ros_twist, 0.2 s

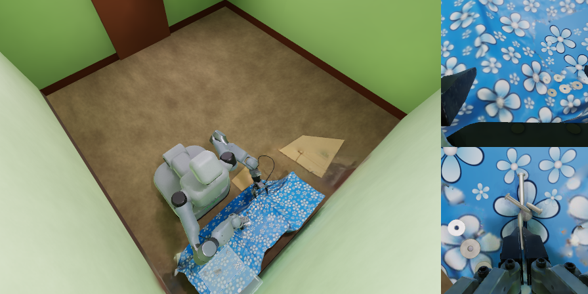R 349 80 7, 17 29 -94, 87 -50 0, 3. L 295 320 108, 77 -26 -59, -29 -96 4, 101. Camera 440 -253 1860, -36 31 -88, 66 76 0

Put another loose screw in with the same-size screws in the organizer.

right_twist: {linear: {x: 0.007, y: -0.027, z: 0.126}, angular: {x: 0.00, y: 0.00, z: 0.00}}
right_gripper: {position: 0.000}
left_twist: {linear: {x: 0.000, y: 0.000, z: 0.000}, angular: {x: 0.00, y: 0.00, z: 0.00}}
left_gripper: {position: 0.101}
